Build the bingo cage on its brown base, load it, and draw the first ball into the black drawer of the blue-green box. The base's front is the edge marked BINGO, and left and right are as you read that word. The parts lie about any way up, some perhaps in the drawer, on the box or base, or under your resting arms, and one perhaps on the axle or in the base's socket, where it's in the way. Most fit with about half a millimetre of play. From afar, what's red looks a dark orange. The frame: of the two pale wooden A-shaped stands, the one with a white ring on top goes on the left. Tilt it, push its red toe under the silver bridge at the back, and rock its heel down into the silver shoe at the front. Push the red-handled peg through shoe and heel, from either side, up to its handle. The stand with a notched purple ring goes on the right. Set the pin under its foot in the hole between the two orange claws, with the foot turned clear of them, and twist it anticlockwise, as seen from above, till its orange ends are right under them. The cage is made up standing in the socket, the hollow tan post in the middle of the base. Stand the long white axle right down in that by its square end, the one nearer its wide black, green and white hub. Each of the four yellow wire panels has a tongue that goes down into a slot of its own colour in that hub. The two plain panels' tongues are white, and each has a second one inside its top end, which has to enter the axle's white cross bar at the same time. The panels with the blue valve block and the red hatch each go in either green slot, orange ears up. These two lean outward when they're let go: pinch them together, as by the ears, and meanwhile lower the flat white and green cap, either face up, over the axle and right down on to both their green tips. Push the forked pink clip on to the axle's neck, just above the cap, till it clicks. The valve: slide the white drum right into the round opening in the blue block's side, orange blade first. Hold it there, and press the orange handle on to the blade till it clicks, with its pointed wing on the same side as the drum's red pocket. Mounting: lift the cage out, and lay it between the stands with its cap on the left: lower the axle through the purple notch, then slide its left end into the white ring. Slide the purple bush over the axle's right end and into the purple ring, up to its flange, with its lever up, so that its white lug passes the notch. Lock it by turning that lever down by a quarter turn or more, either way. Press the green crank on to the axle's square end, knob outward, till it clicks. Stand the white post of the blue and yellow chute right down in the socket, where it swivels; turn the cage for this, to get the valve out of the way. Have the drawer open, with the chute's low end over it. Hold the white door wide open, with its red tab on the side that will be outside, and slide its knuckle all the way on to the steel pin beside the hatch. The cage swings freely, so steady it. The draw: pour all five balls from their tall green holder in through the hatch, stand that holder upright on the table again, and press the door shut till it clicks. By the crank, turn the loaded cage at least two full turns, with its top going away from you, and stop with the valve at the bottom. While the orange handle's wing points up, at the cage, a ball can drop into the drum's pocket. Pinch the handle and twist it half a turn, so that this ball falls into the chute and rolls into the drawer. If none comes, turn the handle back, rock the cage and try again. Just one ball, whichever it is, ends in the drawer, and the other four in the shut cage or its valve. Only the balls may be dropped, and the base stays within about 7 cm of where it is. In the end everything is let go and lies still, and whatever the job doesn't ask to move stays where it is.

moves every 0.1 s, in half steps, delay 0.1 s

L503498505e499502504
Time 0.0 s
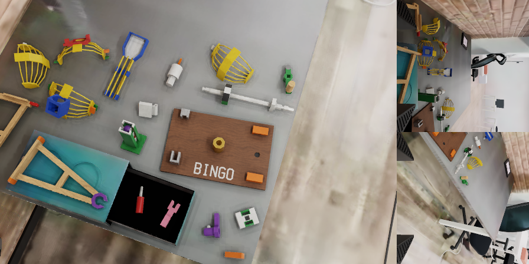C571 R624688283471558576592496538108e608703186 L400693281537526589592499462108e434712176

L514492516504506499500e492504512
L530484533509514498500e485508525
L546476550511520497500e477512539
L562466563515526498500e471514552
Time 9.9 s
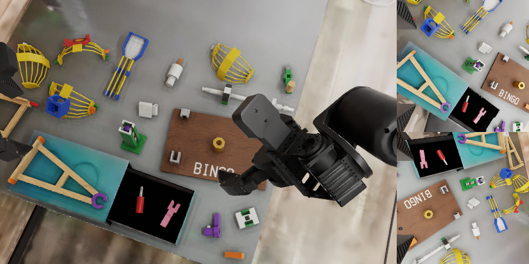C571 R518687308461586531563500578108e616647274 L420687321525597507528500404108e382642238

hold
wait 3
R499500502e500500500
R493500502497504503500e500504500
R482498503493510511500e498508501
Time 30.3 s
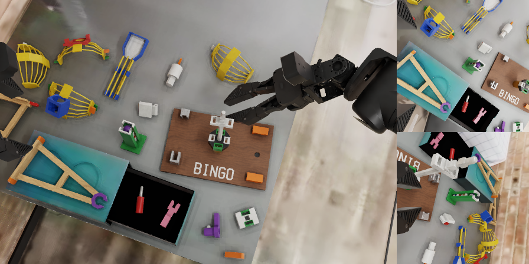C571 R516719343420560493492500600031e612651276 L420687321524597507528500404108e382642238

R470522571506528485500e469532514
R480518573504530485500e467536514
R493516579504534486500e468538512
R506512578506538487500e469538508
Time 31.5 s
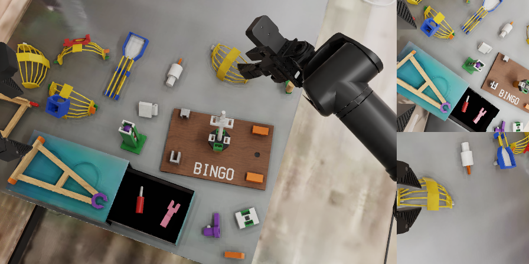C571 R531732380461581543561487579031e596670280 L420687321524597507528500404108e382642238

R522510502497510497500e494510498
R508504500e498504499
hold
hold
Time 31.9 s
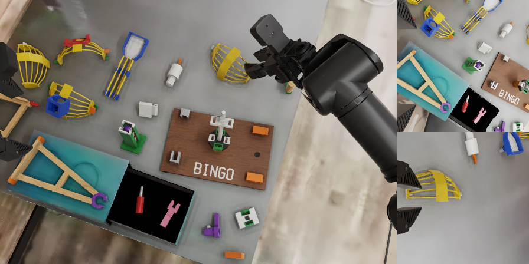C571 R535733381465583544565487575031e594672279 L420687321524597507528500404108e382642238

hold
hold
R498506501500500500479
R493510504500500500479
R493508504500500500484
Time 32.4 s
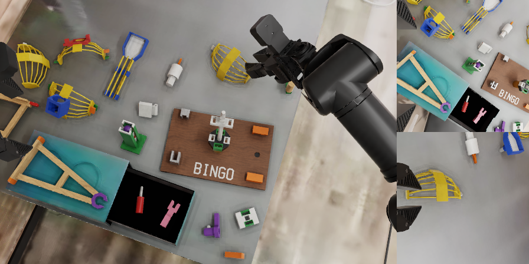C571 R535733381465583544566487574026e594672279 L420687321524597507528500404108e382642238

R495508505500500500494
R496510507
R495510505
R495510503
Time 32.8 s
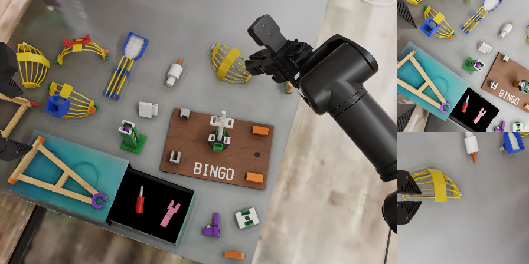C571 R534735382465583545566488574010e592672280 L420687321524597507528500404108e382642238

R495508503
R495508503
R495508503
R497506503
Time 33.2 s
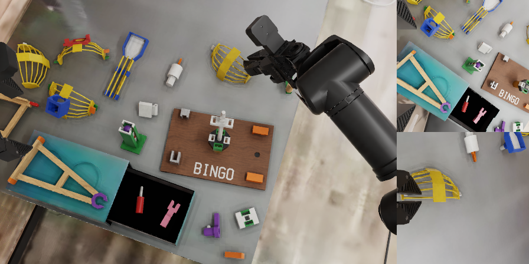C571 R533737383465583545566488574010e591673280 L420687321524597507528500404108e382642238

R497506503
R497506503
R497504503
R498504501
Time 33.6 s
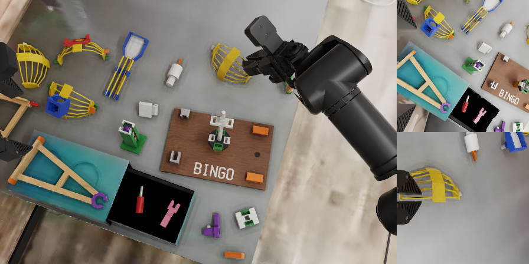C571 R532738383465583544566488574010e590673280 L420687321524597507528500404108e382642238

R498504501
R497504503
R497506503
R496504501
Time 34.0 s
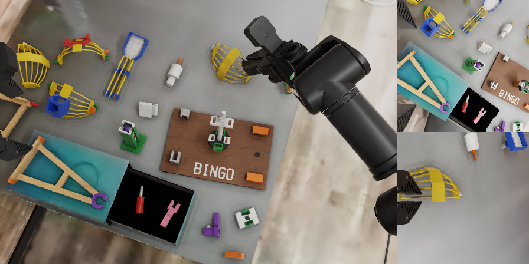C571 R532739384465583545566488574010e590673281 L420687321524597507528500404108e382642238

R498502501
R497504503
R497504503
R498504501
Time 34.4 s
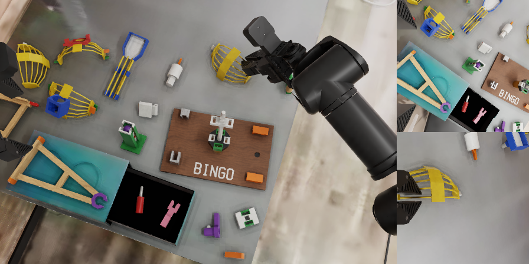C571 R532740384465583544566488574010e589673281 L420687321524597507528500404108e382642238

hold
hold
hold
hold
R498500499500498500490
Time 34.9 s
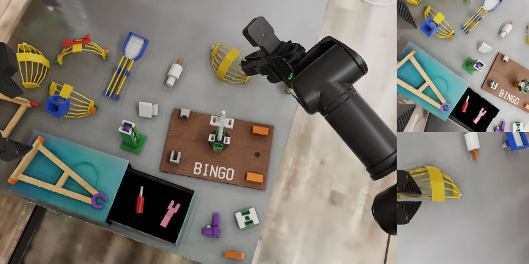C571 R532740384465583545566488574010e589673281 L420687321524597507528500404108e382642238

R498500499500498500490
R499498502500500500495
hold
hold
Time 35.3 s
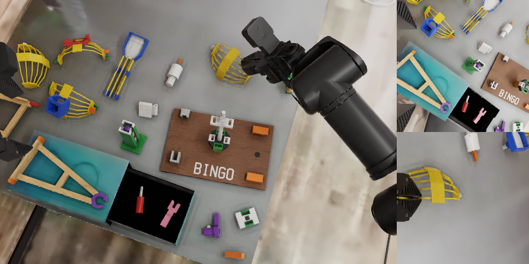C571 R531740384465583544565488575003e588673281 L420687321524597507528500404108e382642238

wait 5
R502486501e501494502
R500462500e507484504
R498454501e507482506
R501468504e503488503
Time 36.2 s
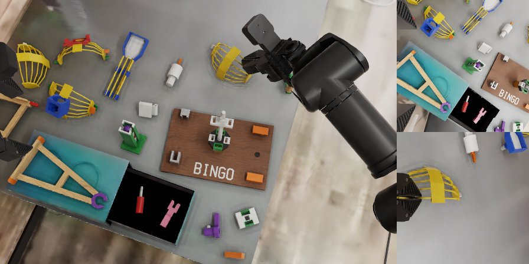C571 R531737384465583544565488575003e589672281 L420687321524597507528500404108e382642238

R501490502
hold
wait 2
R503494505502498499498e502498501
R511476522512496495498e508494500
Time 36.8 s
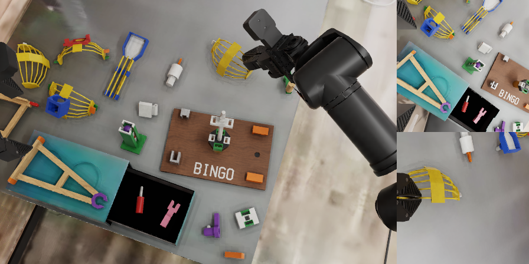C571 R531734384465583544565488575003e589670282 L420687321524597507528500404108e382642238

R519450545524492488498e515488500
R524422563536488481498e520480501
R520398570546480475498e527474501
R516378569552476469498e532470498
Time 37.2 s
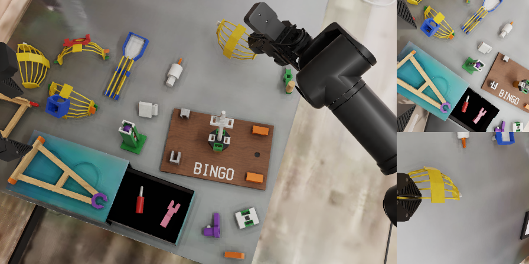C571 R535722394469576558557466575003e592667282 L420687321524597507528500404108e382642238

R505364557555470465498e536466497
R487354540558464462498e539464494
R474358518560460456498e544462491
R458372493556456453498e544462489
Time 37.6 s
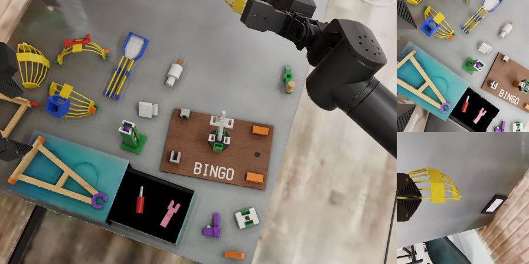C571 R535693405471554579526425561003e599661281 L420687321524597507528500404108e382642238

R446392469553454450498e544462485
R441418449548452447498e544462483
R442450430541452447498e543462481
R449478420535454447498e541466478
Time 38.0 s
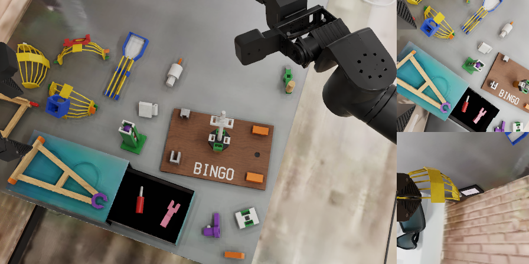C571 R524674400461537584483407533003e607654279 L420687321524597507528500404108e382642238

R459504416531458448498e539470478
R469522417526462451498e535472477
R482534421520466456498e531476477
R494538430517472461498e529482479
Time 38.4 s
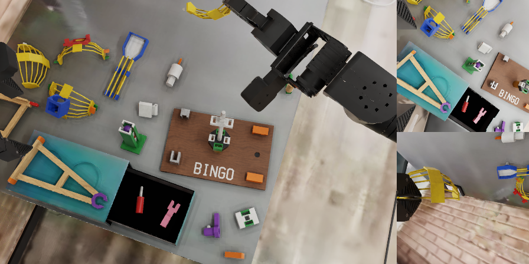C571 R515673383448535578444417500003e615648274 L420687321524597507528500404108e382642238

R501538444513478468498e521486483
R501532457508484477498e516490488
R502518476504492486498e508494492
R501506490502496494498e503496497
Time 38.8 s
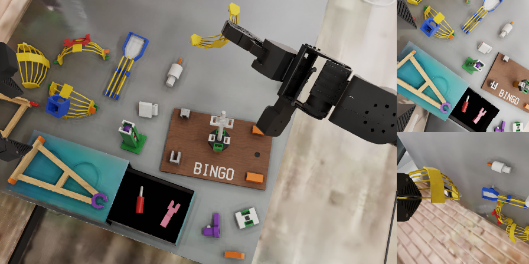C571 R514680371444541572427434481003e619645271 L420687321524597507528500404108e382642238

hold
hold
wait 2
R504502486504496495498e508496494
R515510454509488482498e525488476
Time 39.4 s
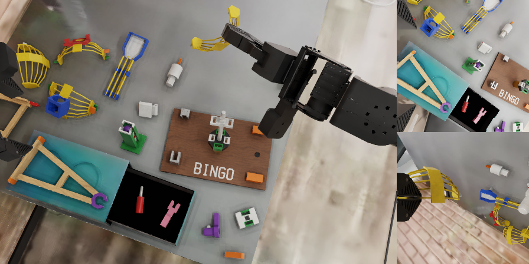C571 R514681370444541572426436479003e621644269 L420687321524597507528500404108e382642238

R531524415517476467498e546478453
R551538381520468456498e563472430
R564550358522466450498e568476411
R566552348524466451498e567486400
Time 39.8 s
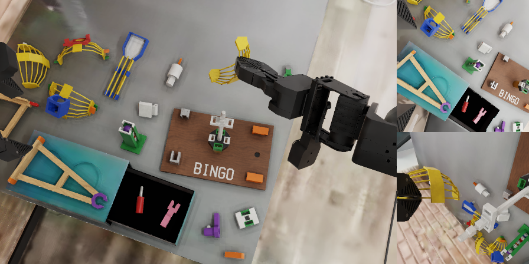C571 R520686354443546568419456461002e628640262 L420687321524597507528500404108e382642238

R561552353521468454498e557498399
R548542372518472464498e544510408
R531526403518480474498e531514425
R516514440510488486498e517512453
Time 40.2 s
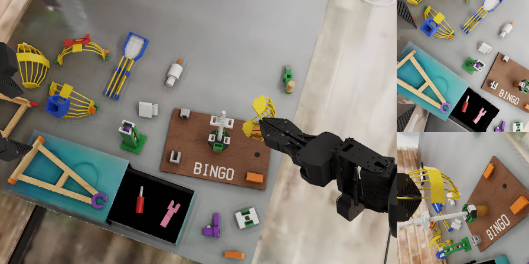C571 R534698323445555562423495436002e640640241 L420687321524597507528500404108e382642238

R505502474504496495498e507506481
R501498496
hold
hold
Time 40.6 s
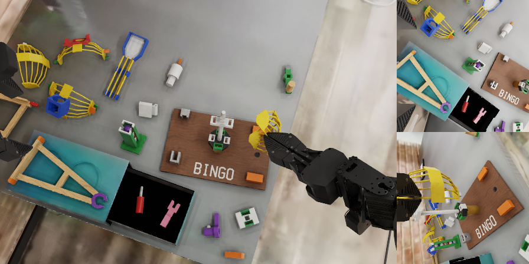C571 R535698318445556563425500434002e642641237 L420687321524597507528500404108e382642238

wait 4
R482504505e492494521
R444514514502500499498e473480569
R415528516e451474605
R424532504e453482589
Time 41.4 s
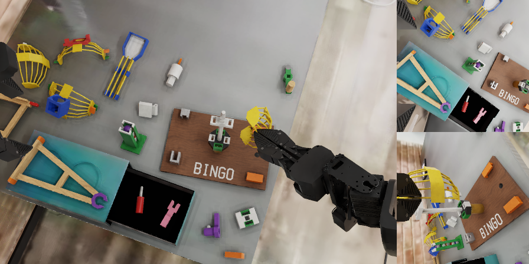C571 R528699320446554564424501435002e639639244 L420687321524597507528500404108e382642238

R464522496e476494543
R492510498
R502504501
hold
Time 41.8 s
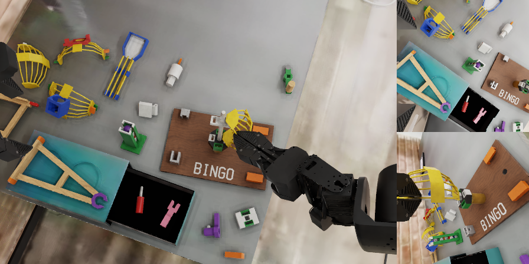C571 R521703320445555563425501434002e634637254 L420687321524597507528500404108e382642238

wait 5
R501502502
R500504500
R500504500
R500504500
R500504500
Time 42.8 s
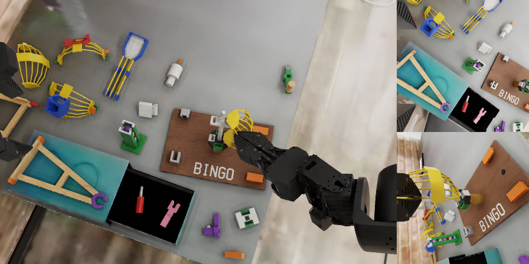C571 R521703320446555563425501434002e634637254 L420687321524597507528500404108e382642238

R498504499
R499504498
R499504498
R498506499
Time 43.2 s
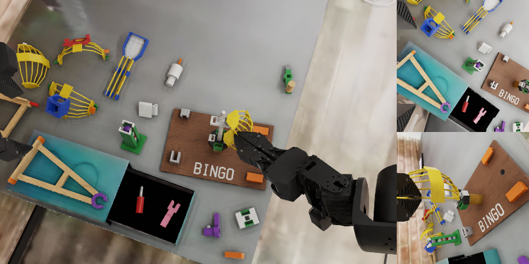C571 R521704320446555563425501434002e634638254 L420687321524597507528500404108e382642238

R500506500
R500506500
hold
hold
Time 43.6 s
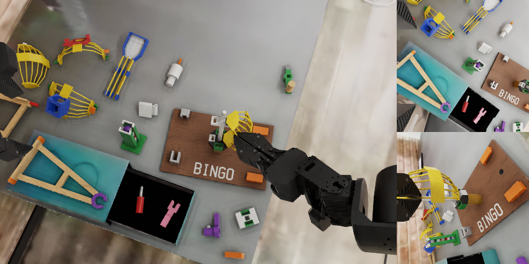C571 R521705320446555563425501434003e633638254 L420687321524597507528500404108e382642238

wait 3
R498502499
R498506499
R500506500
R501504498
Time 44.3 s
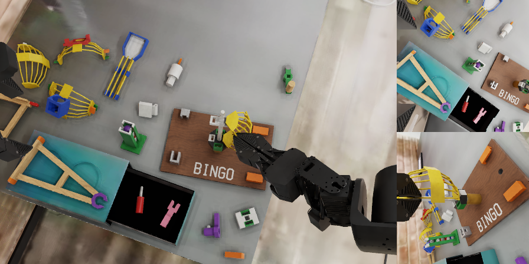C571 R521706320446555563425501434003e633638254 L420687321524597507528500404108e382642238

R500504500
R500504500
R500504500
R500504500
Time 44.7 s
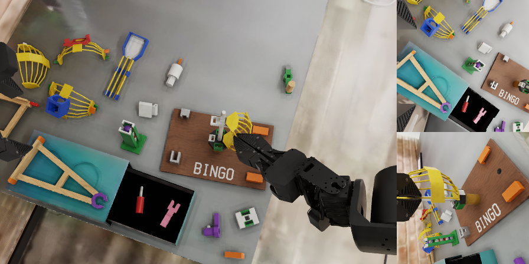C571 R521707320446555563425501434003e633639255 L420687321524597507528500404108e382642238

R500506500
R500506500
R500506500
R500504500
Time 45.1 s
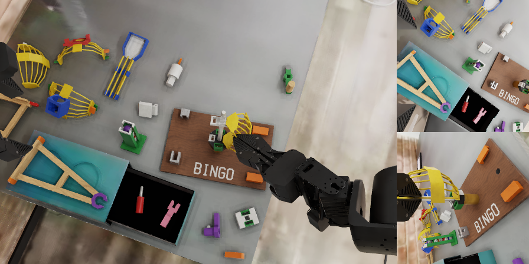C571 R521708320446555563425501434003e633639255 L420687321524597507528500404108e382642238

hold
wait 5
R500500500500498500514
R500500500500498500508
R502500501501500498505
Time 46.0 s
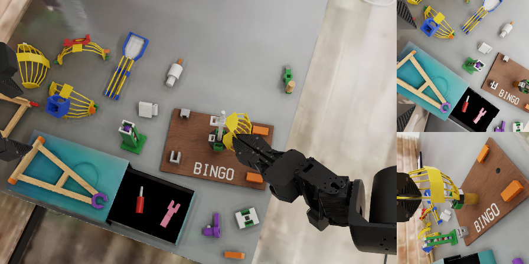C571 R521708320445555563425501433007e633639255 L420687321524597507528500404108e382642238

hold
hold
hold
hold
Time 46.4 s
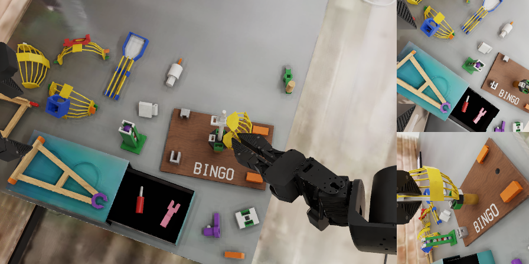C571 R521708321445555563425502433009e633639255 L420687321524597507528500404108e382642238

hold
R501496496
R504494495
R506490493
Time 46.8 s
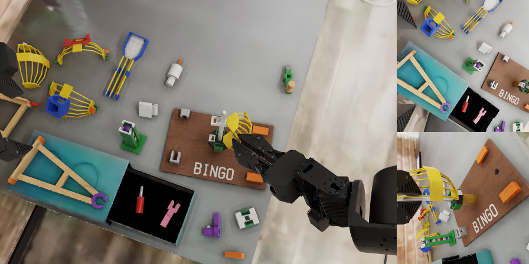C571 R521708320446556563425502433009e633639255 L420687321524597507528500404108e382642238

R508488492
R504492495
R501494498
R498496499
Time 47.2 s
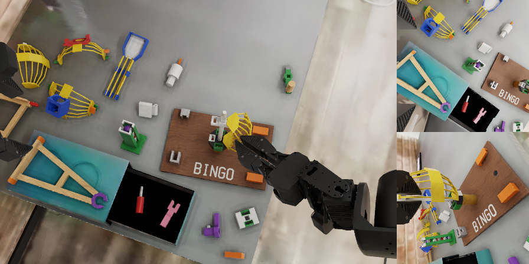C571 R522707319446556563425502434009e635639252 L420687321524597507528500404108e382642238

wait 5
R506490493e508500486
R521476477e521502460
R524474473e525502455
R512484487e513502475
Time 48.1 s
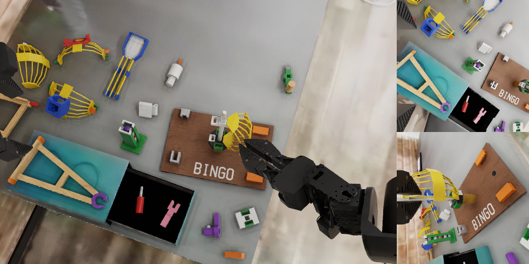C571 R525705316446556563425502433009e637639249 L420687321524597507528500404108e382642238

R502494499
R502500501
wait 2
R502502501498500501500e501500498
R501502496495502503500e501502496
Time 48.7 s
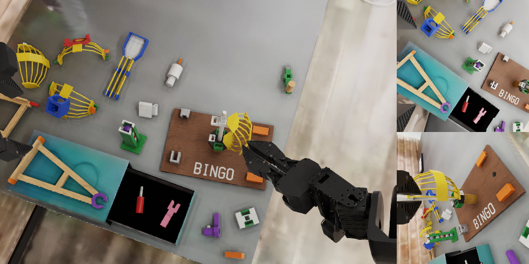C571 R525703315445556562426501433009e638640246 L420687321524597507528500404108e382642238

R500504492490504506500e503504497
R499506487487506509500e504506495
R498508483482508512500e505510491
R498510479477510515500e505512489
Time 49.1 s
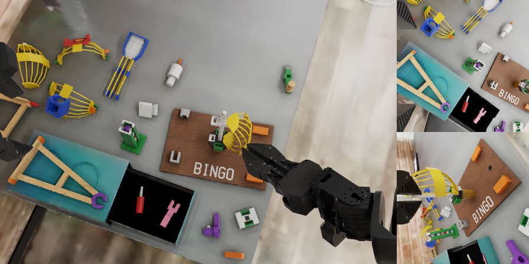C571 R525704313444557560424493436009e639640245 L420687321524597507528500404108e382642238

R494508476474512518500e506512487
R494506476469514521500e506512485
R495504474466514524500e507512483
R496502476466518526500e508514479
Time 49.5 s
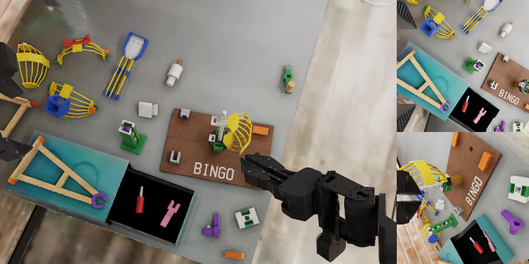C571 R524705307441561552421469446009e640643242 L420687321524597507528500404108e382642238

R500500477464520525500e508514477
R498498477460520526500e508514477
R499494481459522528500e509512475
R503492488459526530500e507510473
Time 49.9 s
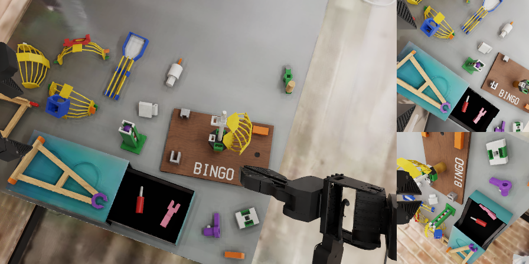C571 R523704302435562543424442470009e642645238 L420687321524597507528500404108e382642238

R507490491459528530500e508510469
R510490494457530530500e508508469
R513490497457530530500e508506469
R518490503457532530500e507504467
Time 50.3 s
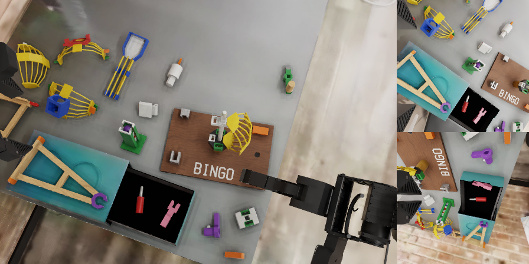C571 R523701300429560538438422507009e643647232 L420687321524597507528500404108e382642238

R523492508457534530500e507504467
R526494509457534530500e505502466
R532498513455534527500e505498466
R535500516456536525500e505496468
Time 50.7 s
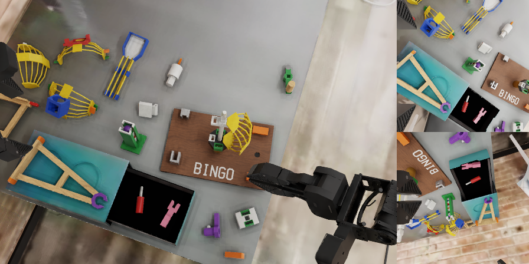C571 R527699301425556536462419546009e645647225 L420687321524597507528500404108e382642238

R539504517458536526500e505492468
R541508511458536524500e503490468
R545516510459536522500e503490468
R543516508461532520500e502488469
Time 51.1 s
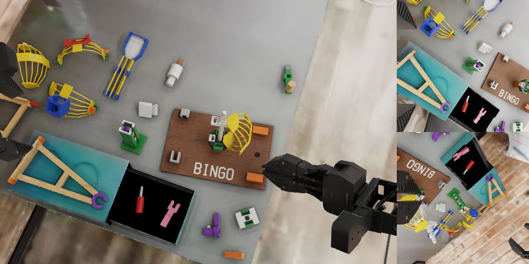C571 R534699304425553539489432572009e645646219 L420687321524597507528500404108e382642238

R544518506462532519500e501488473
R546520506462532517500e501486473
R543520501464530517500e501486475
R539520500467528516500e500486477
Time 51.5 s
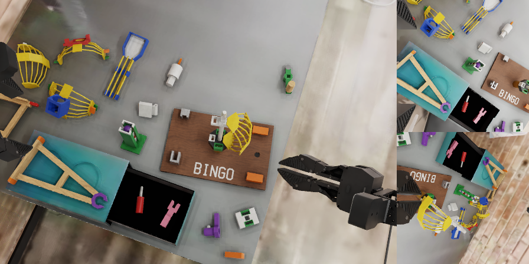C571 R543702305426553541520459589009e646644213 L420687321524597507528500404108e382642238

R540522498470526512500e499486479
R536520495472524511500e499486481
R533520494475522510500e498486483
R527518493477520508500e497486487
